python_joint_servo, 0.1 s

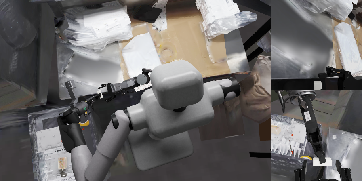R joints 11 3 -60 -91 -9 17 32, 231 292 69, 4 92 -38, 99 2 17, 66. L joints 65 44 -43 -121 -71 52 -28, 230 314 70, 42 -56 -71, -8 -80 59, 8. Camera -113 200 1357, 23 -7 -97, -30 -95 0
right.servo_j([0.195, 0.060, -1.047, -1.591, -0.152, 0.299, 0.562])
right.gripper.move(0.066)
left.servo_j([1.142, 0.767, -0.746, -2.109, -1.234, 0.902, -0.490])
left.gripper.move(0.008)

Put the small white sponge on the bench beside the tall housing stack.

right.servo_j([0.221, 0.032, -1.070, -1.543, -0.135, 0.292, 0.537])
right.gripper.move(0.026)
left.gripper.move(0.000)
